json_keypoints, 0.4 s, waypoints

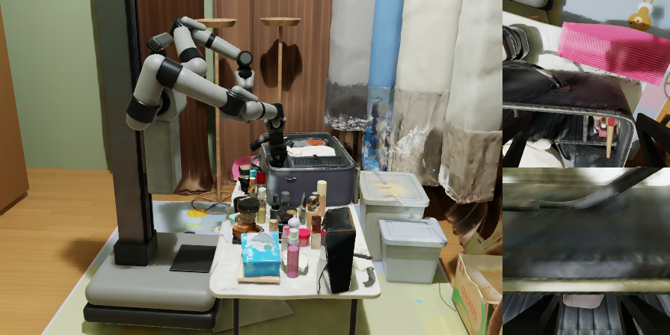R 397 223 127, 12 4 -99, -18 98 1, 46. L 240 409 263, 1 0 -100, -26 97 -1, 90. Camera 494 -1752 829, -10 93 -34, 99 11 0
{"right": {"points": [382.2, 218.1, 245.9, 402.8, 189.9, 126.4, 391.0, 255.2, 127.4]}, "left": {"points": [239.1, 409.5, 382.6, 225.7, 461.8, 262.2, 254.4, 356.1, 263.0]}}

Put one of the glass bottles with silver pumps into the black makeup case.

{"right": {"points": [397.5, 193.9, 336.8, 410.4, 160.2, 217.5, 416.7, 227.4, 218.3]}, "left": {"points": [239.1, 409.4, 382.5, 226.0, 461.7, 262.2, 254.5, 355.9, 262.9]}}
